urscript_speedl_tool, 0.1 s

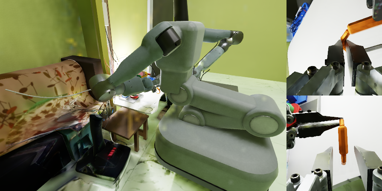R 150 493 1070, -79 55 28, 51 33 79, 26. L 102 495 1090, 30 46 83, 36 76 -55, 5. Camera 567, 0 46 89, 100 1 0

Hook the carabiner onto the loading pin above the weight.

speedl(in_tool([0.005, 0.005, 0.028, -0.03, 0.01, 0.01]), a=5) # right
rq_move(193) # right
speedl(in_tool([0.000, 0.000, 0.000, 0.00, 0.00, 0.00]), a=5) # left
rq_move(255) # left
